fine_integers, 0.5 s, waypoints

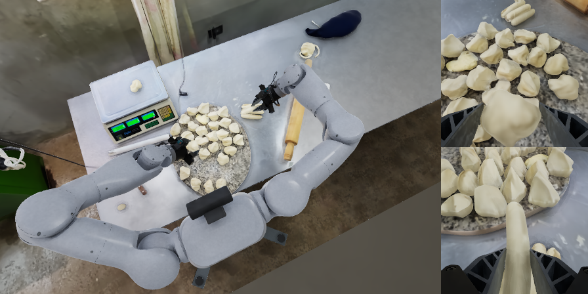R 398 -351 98, 10 64 -77, 99 -15 0, 21. L 331 -15 131, 20 -63 -75, -95 -30 0, 57. Camera 42 -20 1044, 25 -11 -96, -42 -91 -1
39812,-35138,9790,-19689,-16896,-7188,2077,33116,-1515,13100,20961,-15359,7908,5711

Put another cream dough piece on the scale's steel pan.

28812,-25812,10069,-14645,-20509,-5400,1050,51303,8883,15822,25530,-9533,9808,4190
